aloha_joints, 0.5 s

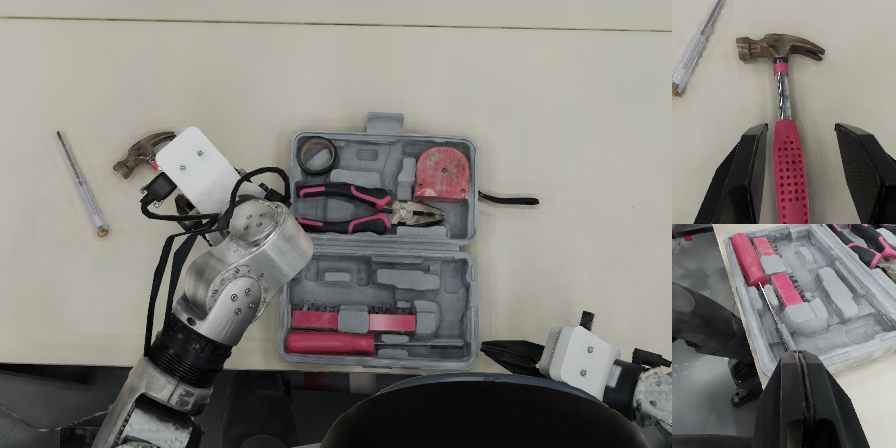R joints -34 -81 96 -9 40 -39 11, 154 -97 51, 27 85 -45, 95 -31 -1, 0. L joints -20 17 -19 -9 -65 19 88, 301 199 52, 48 56 -67, 75 -66 -1, 37. Camera 76 46 728, 27 2 -96, 7 -100 0
[-0.356, 0.304, -0.335, -0.153, -1.131, 0.338, 1.532, 0.45, -0.600, -1.422, 1.668, -0.150, 0.692, -0.682, 0.192, 0.00]

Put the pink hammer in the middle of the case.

[-0.323, 0.200, -0.264, -0.125, -0.980, 0.344, 1.520, 0.47, -0.600, -1.422, 1.668, -0.150, 0.692, -0.682, 0.192, 0.00]
